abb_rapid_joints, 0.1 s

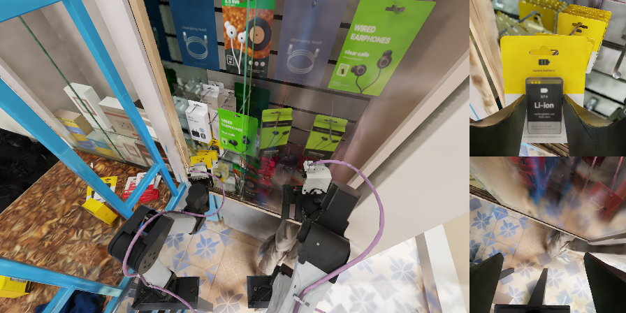R joints -34 46 74 -67 -28 -20, 190 -242 303, 83 2 -56, 1 -100 -1, 87. L joints -27 96 30 66 -33 -1, 417 92 149, 99 11 1, 11 -99 2, 38. Camera -82 -61 866, 62 1 -78, -1 -100 -3
T_ROB_R: MoveAbsJ [-33.7,45.6,73.7,-67.2,-28.4,-20.2], vmax, fine, tool0;
T_ROB_R: g_MoveTo 87.0;
T_ROB_L: MoveAbsJ [-27.1,95.8,30.5,66.2,-33.1,-0.6], vmax, fine, tool0;
T_ROB_L: g_MoveTo 38.4;

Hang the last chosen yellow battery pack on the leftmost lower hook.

T_ROB_L: MoveAbsJ [-27.3,97.0,30.7,65.7,-32.9,-0.5], vmax, fine, tool0;
T_ROB_L: g_MoveTo 0.0;
